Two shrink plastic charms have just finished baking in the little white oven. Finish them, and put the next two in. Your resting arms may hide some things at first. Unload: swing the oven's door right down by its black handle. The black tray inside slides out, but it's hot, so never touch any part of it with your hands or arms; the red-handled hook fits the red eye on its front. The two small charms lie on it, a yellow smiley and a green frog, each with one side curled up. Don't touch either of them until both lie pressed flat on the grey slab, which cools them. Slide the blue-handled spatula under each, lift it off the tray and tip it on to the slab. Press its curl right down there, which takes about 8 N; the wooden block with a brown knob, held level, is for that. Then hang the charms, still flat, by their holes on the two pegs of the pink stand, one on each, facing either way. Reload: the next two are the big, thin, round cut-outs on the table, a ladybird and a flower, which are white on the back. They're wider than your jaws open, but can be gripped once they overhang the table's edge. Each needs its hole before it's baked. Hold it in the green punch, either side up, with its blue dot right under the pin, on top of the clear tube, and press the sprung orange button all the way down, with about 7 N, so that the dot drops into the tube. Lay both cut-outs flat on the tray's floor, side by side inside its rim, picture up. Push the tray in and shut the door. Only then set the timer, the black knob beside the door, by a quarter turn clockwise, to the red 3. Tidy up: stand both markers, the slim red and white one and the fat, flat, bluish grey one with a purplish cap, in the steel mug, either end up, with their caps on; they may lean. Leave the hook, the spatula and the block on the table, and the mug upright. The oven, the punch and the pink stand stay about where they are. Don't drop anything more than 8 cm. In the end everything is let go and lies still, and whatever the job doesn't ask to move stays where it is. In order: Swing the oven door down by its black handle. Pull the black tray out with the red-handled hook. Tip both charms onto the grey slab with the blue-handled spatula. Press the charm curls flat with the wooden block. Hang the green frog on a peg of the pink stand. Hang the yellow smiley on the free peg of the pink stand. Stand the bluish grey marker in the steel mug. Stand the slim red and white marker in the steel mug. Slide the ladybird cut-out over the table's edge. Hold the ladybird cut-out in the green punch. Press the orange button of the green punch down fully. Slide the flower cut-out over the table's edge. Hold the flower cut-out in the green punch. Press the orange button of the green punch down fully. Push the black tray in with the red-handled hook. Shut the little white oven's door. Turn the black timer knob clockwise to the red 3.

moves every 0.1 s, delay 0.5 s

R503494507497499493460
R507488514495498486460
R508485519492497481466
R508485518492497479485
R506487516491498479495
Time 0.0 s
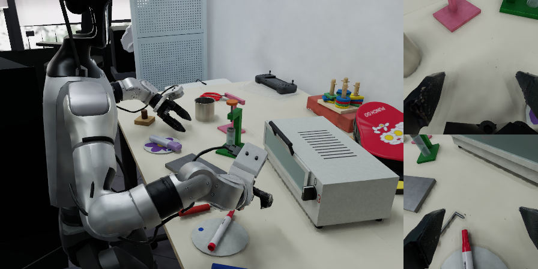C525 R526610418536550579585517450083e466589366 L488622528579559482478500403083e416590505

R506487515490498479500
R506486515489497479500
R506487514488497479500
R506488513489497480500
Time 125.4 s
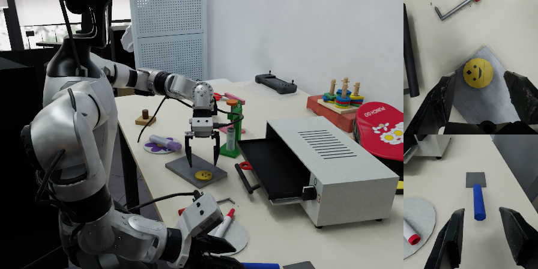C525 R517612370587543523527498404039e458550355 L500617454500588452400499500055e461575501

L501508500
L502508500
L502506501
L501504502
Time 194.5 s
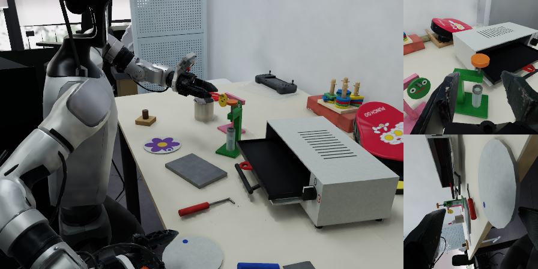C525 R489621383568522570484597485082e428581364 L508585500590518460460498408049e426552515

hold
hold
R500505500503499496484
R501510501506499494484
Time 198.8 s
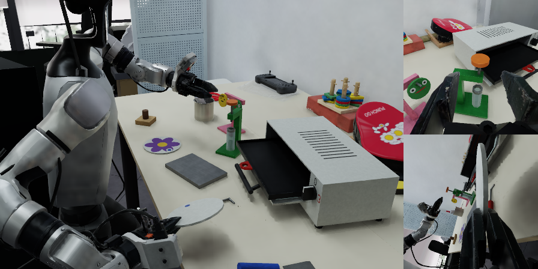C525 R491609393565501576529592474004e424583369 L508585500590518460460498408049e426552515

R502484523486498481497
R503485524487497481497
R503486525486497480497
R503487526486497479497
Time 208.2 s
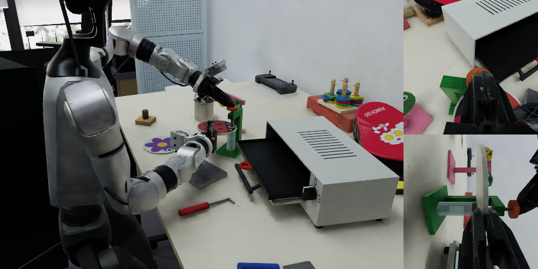C525 R509609488537505593501400505004e466604403 L522593494580547462458498409000e441550514

L497503502501500504500
L498493501501500502500
L499478501
L502464500500499498500
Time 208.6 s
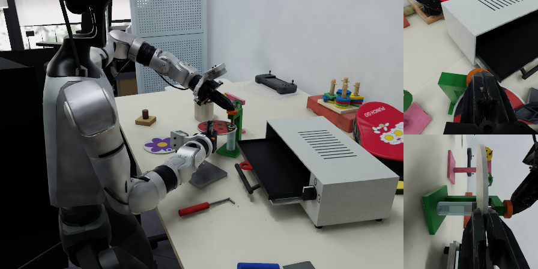C525 R509609488537505593501400505004e466604403 L522594494580546462458499409000e441553514

L493472503497500493540
L482487506493500488540
L487491503494501488538
L489490499496503488519
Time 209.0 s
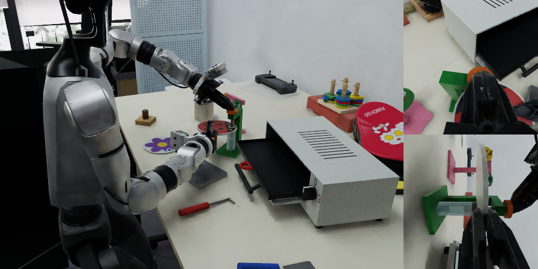C525 R509609488537505593501400505004e466604403 L522593495579548463458500409000e440552514

L490490500497502488506
L487492504496501488500
L493491500498502490500
L494491500498502491500
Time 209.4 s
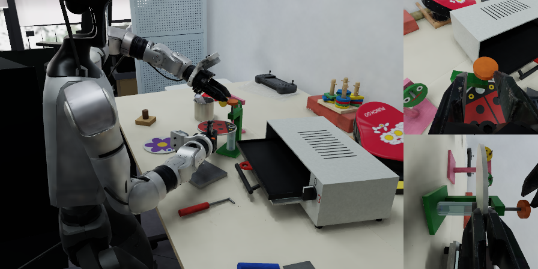C525 R509609488537505593501400505004e466604403 L518588498583542464461498408037e435550515

L494492502498501492500
L493494503498500493500
L494493502498500493500
L493494502498501493500
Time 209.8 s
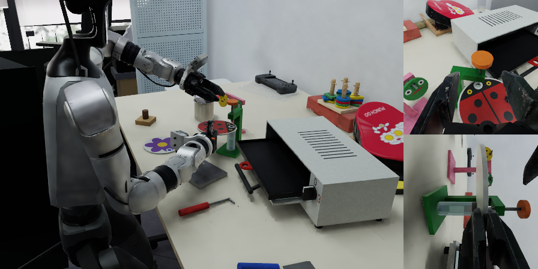C525 R509609488537505593501400505004e466604403 L513587499587532461460498409049e429552515

L493494502498501493500
L495494502499501494500
L497494502500500496500
L499495501
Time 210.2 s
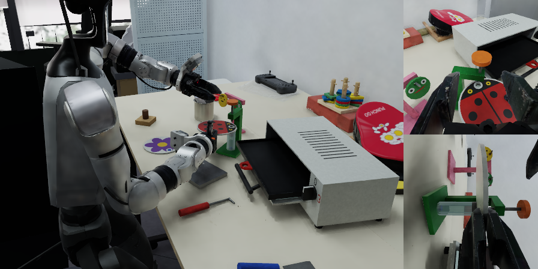C525 R509609488537505593501400505004e466604403 L511586500588525460460498409049e427552515

L500496501
L500497500
L500496500
L500497500
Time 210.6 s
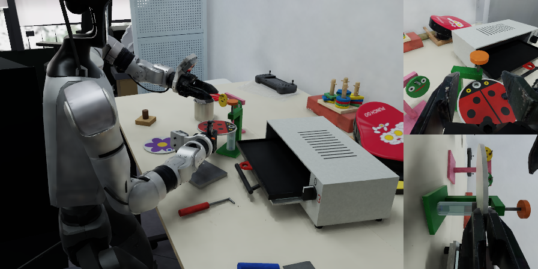C525 R509609488537505593501400505004e466604403 L509586500589519459459498409049e426553515

hold
hold
hold
hold
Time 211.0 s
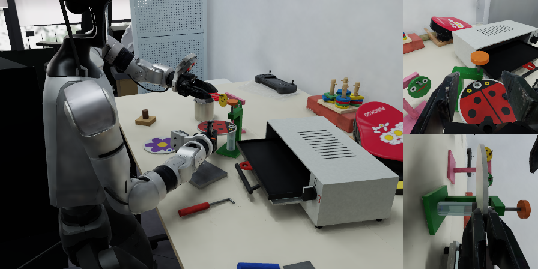C525 R509609488537505593501400505004e466604403 L508585501589519459459499409049e426553515

R499497498 L486505497505500499533
R498494496 L473510494509500499533
R498493496 L475509492508500499520
R496493491 L475510489507502497500
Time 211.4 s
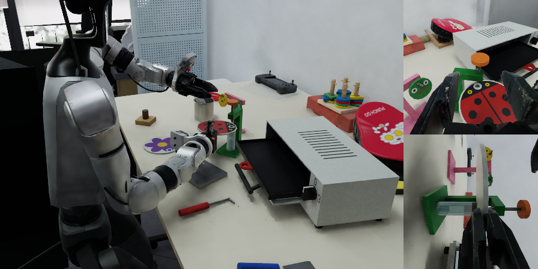C525 R509609488537505593501400505004e466604403 L508585501590518459459499409049e425553515

R494494487 L470514489506501496500
R492493484 L463516489507501496500
R493494490 L475509490504501496500
R493494488 L475510491503501495500
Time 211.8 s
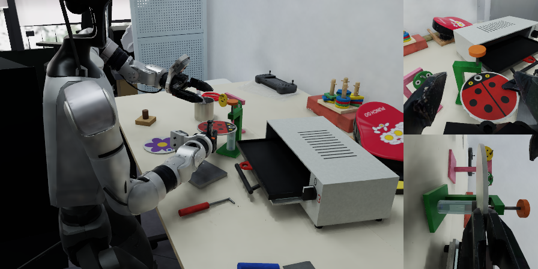C525 R509608487537506593501400506004e465605402 L503587501590520461460506409080e422552514

R492494485 L471515491502500494500
R491493484 L468517491503501494500
R493492482501502500497 L466516490502501493500
R496490479500504501497 L464517491502500492500
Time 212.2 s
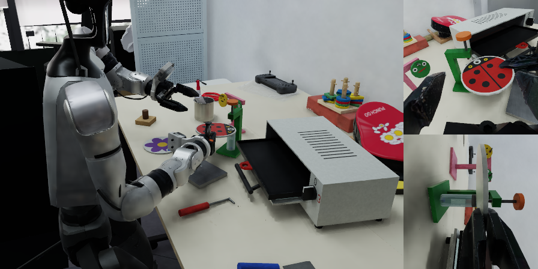C525 R508608482538506592501400507004e463605398 L492591498591519463460515410081e418551513

R498488477499505501497 L461520490501500492500
R506485474499507501497 L461519491501500491500
R513484471498510502497 L462519491502499490500
R516484472498510502497 L466517493502499490500
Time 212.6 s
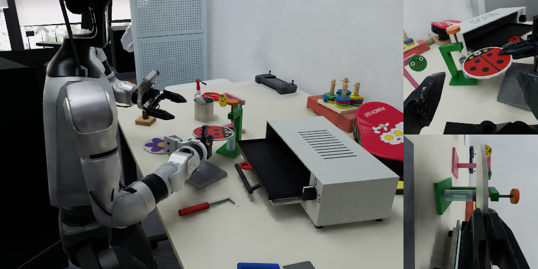C525 R506608477538507592501400507004e460605394 L483595496592513464462522410081e418554514

R519485474497510502497 L467517493504499490500
R522487475497510502497 L466520494505498490500
R524489474497511503497 L463522493505497491500e471531485
R516491483499508502497 L475514496504499494500e475520487
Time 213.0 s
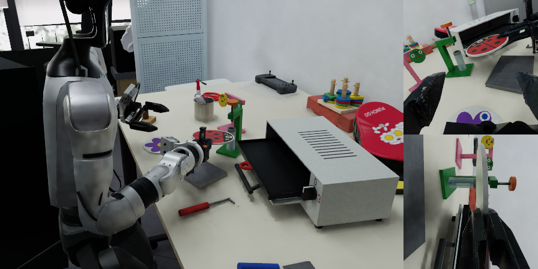C525 R505607469543512590503401511004e456605389 L472602493594505466466526410081e420561515

R518491483499508502497 L478513499508497495500
R523491481498509502497 L477517498510496495500
R526490478498510502497 L468524495510494498500
R529492475497511503497 L473521499514494500500
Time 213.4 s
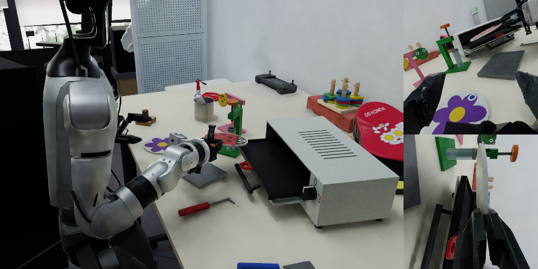C525 R513603458555519581509402517004e456604386 L459609490595492469473532409081e416572513

R531494473497511504497e517494494 L478519501517494503500
R527495477498509503497e515494494 L482516500515495504500
R527499476498509504497 L485514497513496506500e482497486
R529499474498510504497 L486512497512496508500e480494485
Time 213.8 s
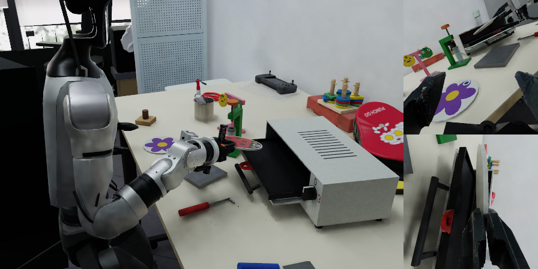C525 R520602453562524575514403520004e457604385 L451614488595488473479539410081e407579508

R528499475498509503497 L489510498511496507500
R527500473499508502497 L493508500514496507500
R526501473499507502497 L493509500516495509500
R520499480500505501497 L494507500511495508500
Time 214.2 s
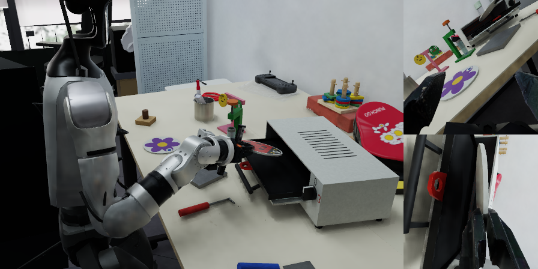C525 R530600444569530565520405522004e463602384 L444620489597491479487555417081e399583501

R511496490 L496506501512495507500
R504495496 L495507501513495509500
R503494498 L495507501517495511500
R503494498 L498506502517495512500e486482489
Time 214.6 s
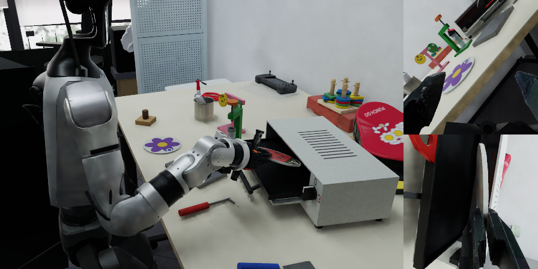C525 R540601435574536556528407523004e467600382 L441624489598502482485568428081e393580497

R503495498 L500504503518495512500e486481488
R503495498 L502502505519494512500
R502496499 L503501505519495511500
R501497499 L503500505518495511500
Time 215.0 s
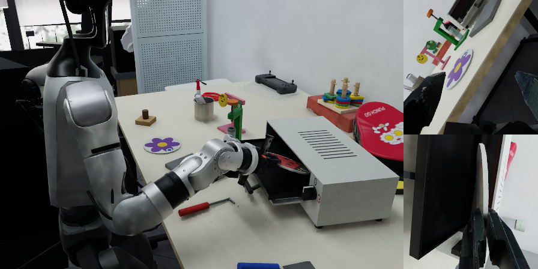C525 R543602431575538554531407522004e469599381 L441626490598513488483579441081e389575496

R500498500 L504498505518496511500
L505497505518496511500
L503497502513497508500
L501497501508498506500
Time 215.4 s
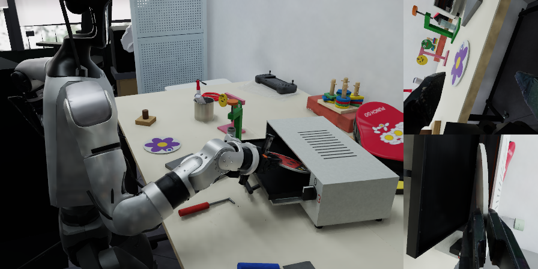C525 R543601431576537554530407522004e469599381 L442627492596527498474588461081e385569492

L500497499505499505500
L500496499504499504500
L500496499504499504500
L499497500504498504500
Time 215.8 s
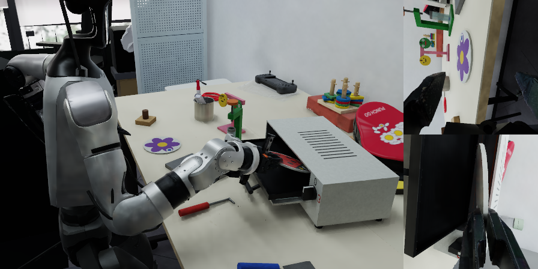C525 R544601431576537554530407522004e469599381 L445626495593536510466592480081e383565490

L499496500504498504500
L498498498502499503500
L497500496
L495502495498499502500
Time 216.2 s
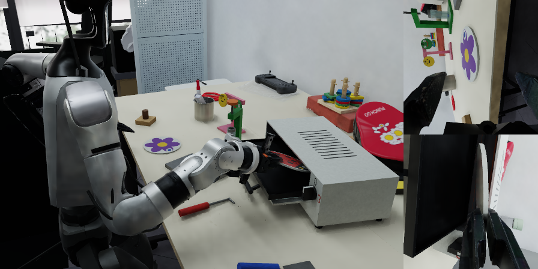C525 R543601431576536554529407522004e469599381 L447624497591539514463592489081e382564489

L495502495498499502500
L495502495498499502500
L495502495498499502500
L496502495
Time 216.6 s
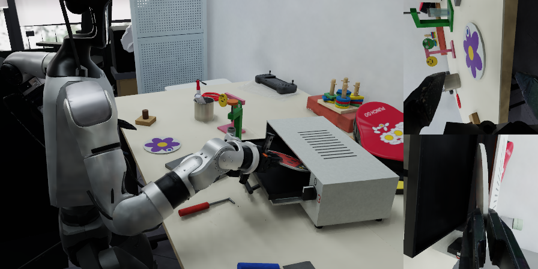C525 R543601431576536554529407522004e469599381 L448623498590539517461592494081e382563488

L497501497
L498501498
hold
hold
hold
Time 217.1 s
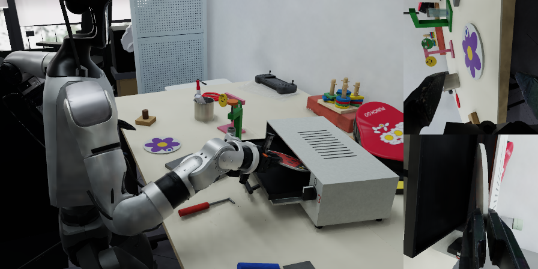C525 R543601431576536554529407521004e469599381 L447623498590541517460591493081e382563488

hold
R502503501496500505497
R504507503492500509497
R504510502493500508497
